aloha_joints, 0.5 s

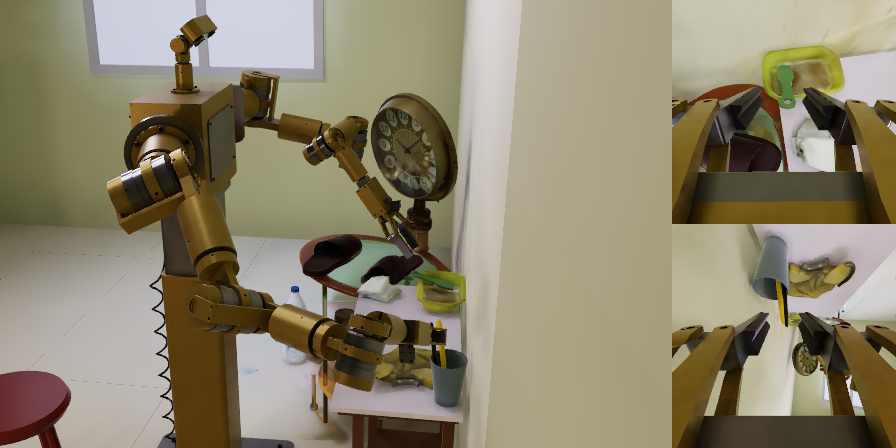R joints -67 33 125 -42 84 115 76, 554 -480 193, 25 83 -49, -97 23 -11, 39. L joints 10 77 5 -103 -42 90 -94, 525 119 137, 59 -13 -80, -22 -98 -1, 55. Camera 513 -1774 899, -10 93 -34, 99 10 0
[0.177, 1.337, 0.081, -1.803, -0.729, 1.566, -1.646, 0.60, -1.177, 0.579, 2.187, -0.736, 1.463, 2.008, 1.332, 0.43]

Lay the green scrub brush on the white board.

[0.155, 1.432, 0.054, -1.693, -0.805, 1.620, -1.701, 0.60, -1.177, 0.579, 2.187, -0.736, 1.463, 2.008, 1.332, 0.44]
